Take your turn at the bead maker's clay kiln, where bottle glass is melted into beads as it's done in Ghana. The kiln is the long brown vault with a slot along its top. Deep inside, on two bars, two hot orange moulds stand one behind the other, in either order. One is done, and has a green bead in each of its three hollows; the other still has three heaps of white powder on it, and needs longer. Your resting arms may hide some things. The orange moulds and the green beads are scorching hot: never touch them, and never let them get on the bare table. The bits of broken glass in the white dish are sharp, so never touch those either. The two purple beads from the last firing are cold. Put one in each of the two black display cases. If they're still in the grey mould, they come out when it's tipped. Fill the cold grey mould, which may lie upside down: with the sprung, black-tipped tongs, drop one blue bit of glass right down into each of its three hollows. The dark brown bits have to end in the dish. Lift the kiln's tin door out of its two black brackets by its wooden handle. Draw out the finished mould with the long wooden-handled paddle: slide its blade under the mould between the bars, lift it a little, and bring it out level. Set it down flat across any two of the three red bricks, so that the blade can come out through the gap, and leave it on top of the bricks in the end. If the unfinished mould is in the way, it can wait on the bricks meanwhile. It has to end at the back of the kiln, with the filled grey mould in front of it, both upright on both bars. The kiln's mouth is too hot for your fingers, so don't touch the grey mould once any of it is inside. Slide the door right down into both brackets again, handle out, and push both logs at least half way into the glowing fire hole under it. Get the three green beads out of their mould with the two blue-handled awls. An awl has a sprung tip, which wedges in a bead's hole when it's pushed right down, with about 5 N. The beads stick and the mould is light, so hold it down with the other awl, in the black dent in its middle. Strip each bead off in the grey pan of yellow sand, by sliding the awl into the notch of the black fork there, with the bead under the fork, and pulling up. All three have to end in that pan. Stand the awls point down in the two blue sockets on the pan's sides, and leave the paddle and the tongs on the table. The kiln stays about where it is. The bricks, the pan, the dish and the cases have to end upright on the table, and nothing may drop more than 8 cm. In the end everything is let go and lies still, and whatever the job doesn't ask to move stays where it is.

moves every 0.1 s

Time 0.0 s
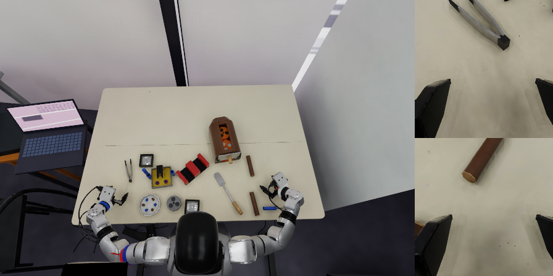C565 R566765316448562559580510560080e562726252 L389762308522562575593509465080e412724242

Le494487498
Le493484498
hold
L503502501
hold
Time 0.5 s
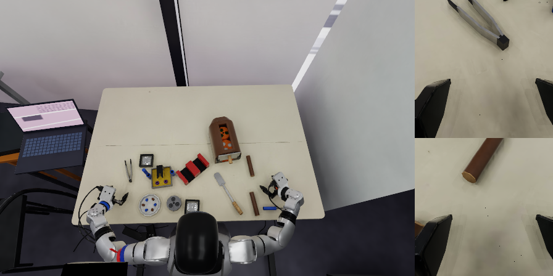C565 R566765316448562559580510560080e562726252 L389762308522562575593510464080e411721241

hold
hold
L519496499501492499491
L539493498502485498491
L558486503505482496485
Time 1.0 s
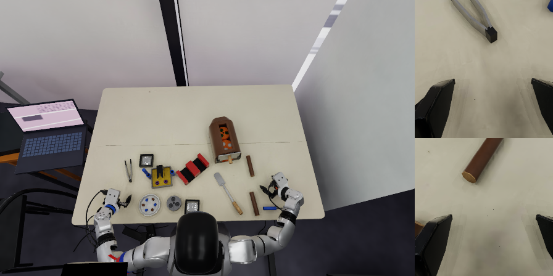C565 R566765316448562559580510560080e562726252 L396763305513563576597508477070e412721233

L560479509508480497489
L560480504505481497484
L560481498502484498489
L556485502498487497484
L553490508496489497488
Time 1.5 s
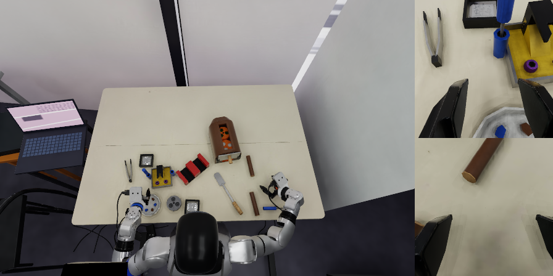C565 R566765316448562559580510560080e562726252 L420754308494557582600504505044e418729229

L541501514495489496487
L532511516494489496492
L519513515495490497493
L513513512495491498500
L507510505497495499500
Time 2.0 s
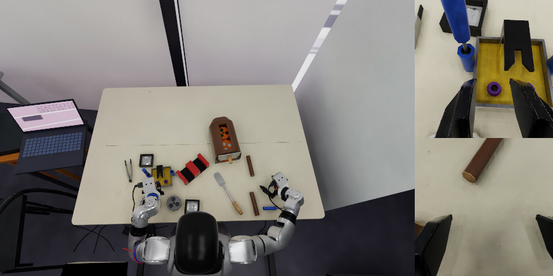C565 R566765316448562559580510560080e562726252 L431756315483561577598499521031e425740243

L506506502
L503502500
L503500501
L503500501
L503500501
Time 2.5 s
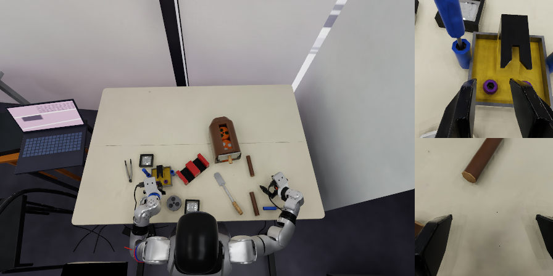C565 R566765316448562559580510560080e562726252 L432757315483563576598499522031e426740244

L502499501
L501499501
hold
hold
hold
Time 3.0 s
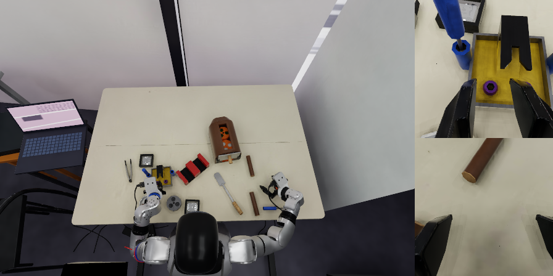C565 R566765316448562559580510560080e562726252 L432757316483562576598500522031e426740245

hold
L500507502495500502500
L499513503491499503500
L499518502488499503500
L500518499489500502500
L500515499493501501500
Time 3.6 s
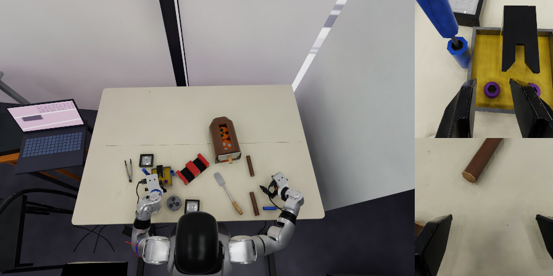C565 R566765316448562559580510560080e562726252 L432761317480569570597506523031e427740249

L500512499495501500500
L499510501
L498509501
L498509502
L498507501
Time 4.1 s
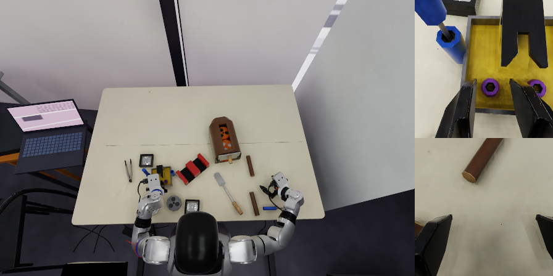C565 R566765316448562559580510560080e562726252 L432766318481571568597506521031e427741250

L498504500
L498502500
L499501500499499501480
L498501500499499501480
L499501500499499500489
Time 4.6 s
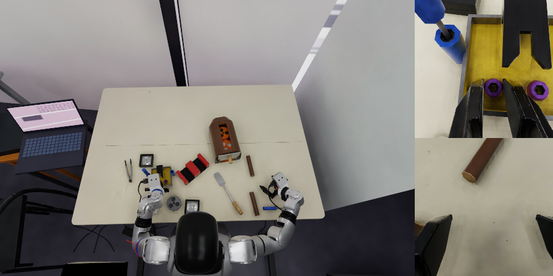C565 R566765316448562559580510560080e562726252 L432766318480571568597507522018e427741250

L500501499499500500493
L499501499499500500493
L500501499499500500493
hold
hold
hold
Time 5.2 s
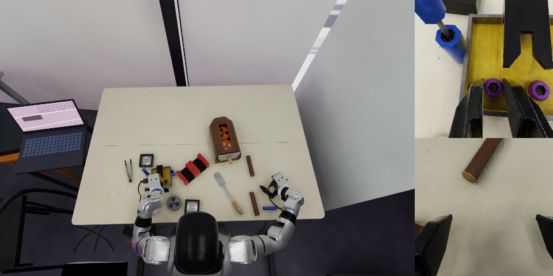C565 R566765316448562559580510560080e562726252 L432766318479571567597507522018e427740249

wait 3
L503487496505503501490
L506473492510506502490
L517472488511517500490
L526477487509526498504
L529487486506530497500
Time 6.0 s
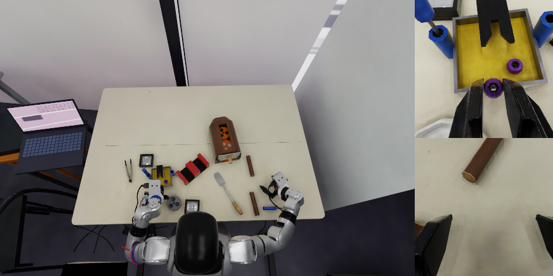C565 R566765316448562559580510560080e562726252 L437760311496567575600505501018e422737242

L528490489505529497490
L526492490505529498490
L526493490505529498504
L528494488504531497500
L529493488504533497490
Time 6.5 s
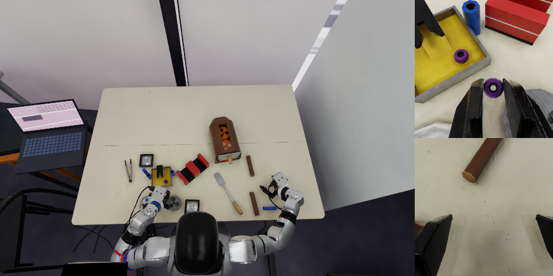C565 R566765316448562559580510560080e562726252 L449759305533564569590501457018e415727235

L529494487504534497490
L528496485504534497504
L528497484503534497500
L528498483503535497490
L527498482503535497490
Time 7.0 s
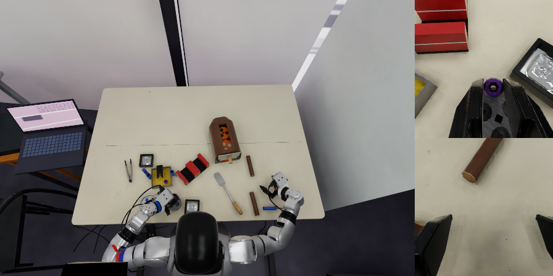C565 R566765316448562559580510560080e562726252 L462758297567559545557498418018e411721238

L527499481502535498504
L527500479502534498500
L527502477501534498490
L522502480501528499490
L518502484500522499490
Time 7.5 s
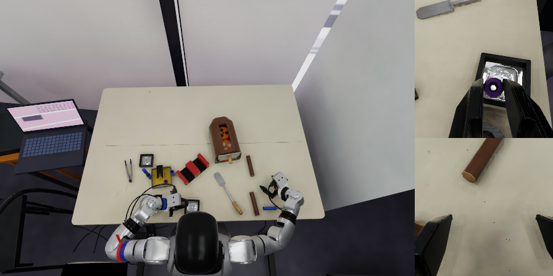C565 R566765316448562559580510560080e562726252 L474757289583556510512499401018e411722246

L509502489500512500504
L503501494500506500500
L500500498501502500490
hold
hold
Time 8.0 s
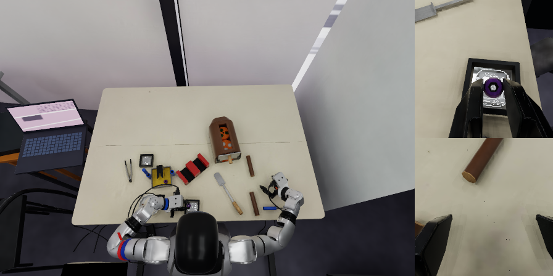C565 R566765316448562559580510560080e562726252 L476757287583555503506498400018e412724248

hold
L503505500
L505510500501501501504
L506513499501500501490
L503509500501500501493
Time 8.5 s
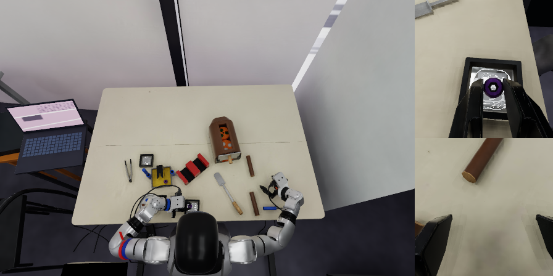C565 R566765316448562559580510560080e562726252 L477761287583556503504499400018e413725248

L503507500500500500494
L504506500500500500493
L505507500
L504507500
L504507500
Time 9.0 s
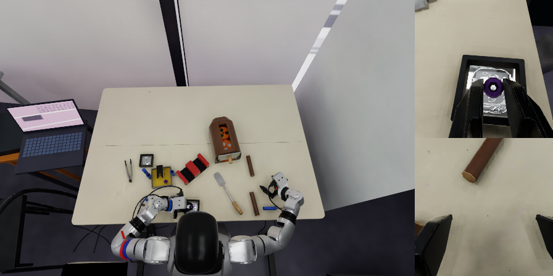C565 R566765316448562559580510560080e562726252 L479764286583556503505498400018e414727248

L504505500
L503503500501501500514
L501502501501500500510
L500501501500500500505
hold
